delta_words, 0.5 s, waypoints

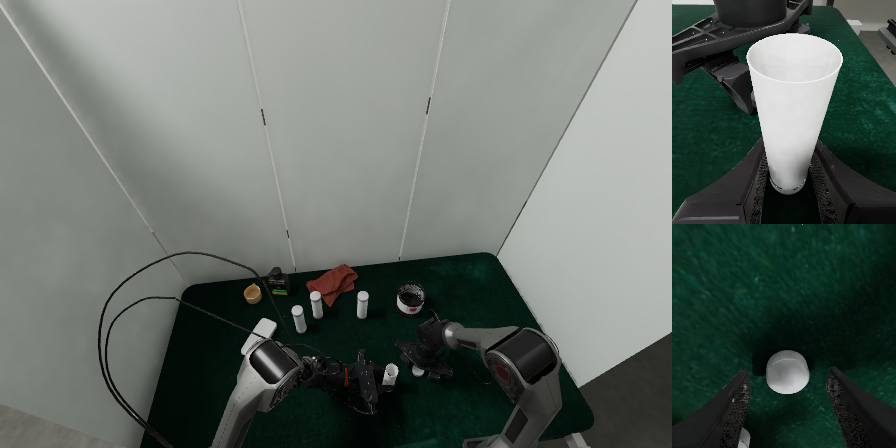R 218 949 332, 1 100 -2, 84 -2 -54, 60. L 119 929 291, 90 43 10, 12 -1 -99, 31. Camera 975, -2 71 70, 100 3 0

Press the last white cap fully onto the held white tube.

R right 1 down 12 tipaway 1 open 1 L right 1 up 1 tipaway 0 close 31
